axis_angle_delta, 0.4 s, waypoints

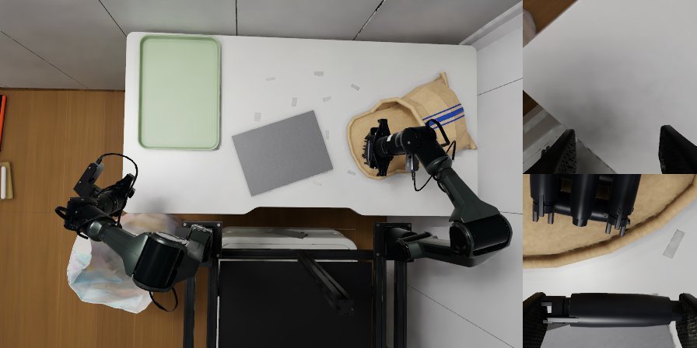R 277 -199 111, -1 16 -99, -100 2 2, 71. L 129 518 130, 16 -10 -98, 80 -57 19, 43. Camera 160 190 1116, 4 -6 -100, 2 -100 6

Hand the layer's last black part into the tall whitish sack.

right position: -0.8 13.4 3.3; rotation: 0.76 -0.15 0.64 26.9; gripper: 3.0
left position: 9.2 -14.4 3.6; rotation: -0.42 -0.55 -0.73 24.6; gripper: 4.4
